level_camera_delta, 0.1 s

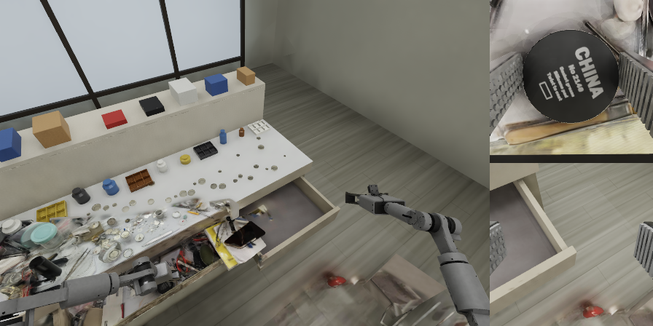R 442 729 537, 1 67 74, 100 -2 1, 81. L -314 1011 301, -5 99 13, 93 0 36, 64. Base. Camera 858, 0 72 69, 100 -1 0

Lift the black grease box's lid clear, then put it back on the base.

R500500500500500500500 L499499499500500501496 B500500500
